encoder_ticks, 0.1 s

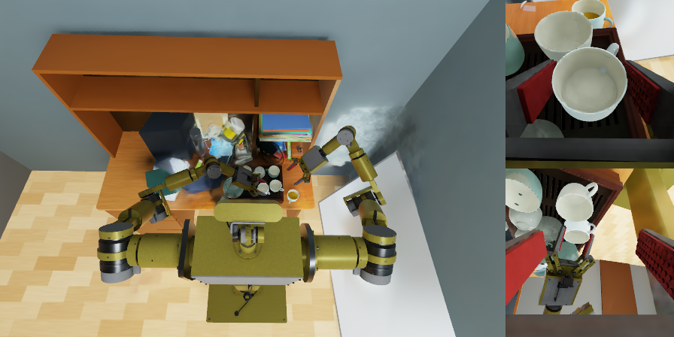R joints -52 72 -121 94 76 -103 -63, 420 -216 197, -24 59 -77, -93 -37 1, 78. L joints -124 -88 158 -84 -59 53 37, 399 -81 95, -8 -75 -66, -99 11 0, 59. Camera -143 2 1349, 47 -2 -88, 1 -100 2
1461,2865,670,3114,2914,880,1337,78,641,1052,3850,1093,1376,2654,2472,59

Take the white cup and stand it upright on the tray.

1460,2865,673,3115,2917,881,1336,80,646,1045,3852,1111,1379,2642,2486,53
